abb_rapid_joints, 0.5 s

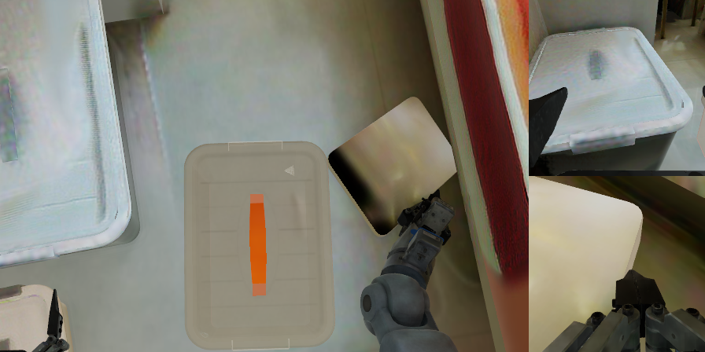R joints -75 71 18 69 42 8 34, 390 -441 18, 62 -51 -59, -63 -78 1, 0. L joints 128 -78 -36 -135 -9 -6 2, 302 220 386, 96 -12 -26, -13 -99 -2, 101. Camera 230 -91 1258, 19 -3 -98, -15 -99 0
T_ROB_R: MoveAbsJ [-75.4,71.5,17.7,69.3,41.8,8.4,34.2], vmax, fine, tool0;
T_ROB_R: g_MoveTo 0.0;
T_ROB_L: MoveAbsJ [128.5,-77.7,-36.4,-134.8,-8.9,-6.4,1.7], vmax, fine, tool0;
T_ROB_L: g_MoveTo 101.4;

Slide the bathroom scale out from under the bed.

T_ROB_R: MoveAbsJ [-71.4,71.4,15.7,65.7,44.4,11.8,30.0], vmax, fine, tool0;
